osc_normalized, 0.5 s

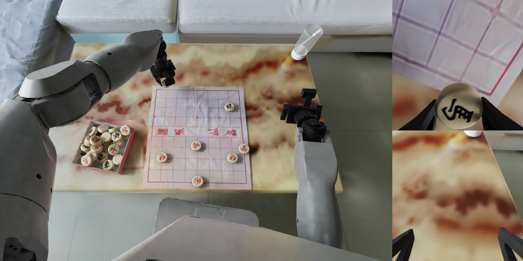R 599 -289 123, 80 -9 -59, 0 -99 15, 89. L 682 288 60, -13 -5 -99, -54 84 2, 45. Base. Head 8 68. Camera 154 66 822, 37 5 -93, 15 -99 0

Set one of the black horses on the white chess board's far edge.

[0.000, 0.000, 0.000, 0.000, 0.000, 0.000, -0.98, -0.045, 0.003, -0.136, 0.011, 0.022, -0.009, 0.12, 0.000, 0.000, 0.000, 0.000, 0.000]
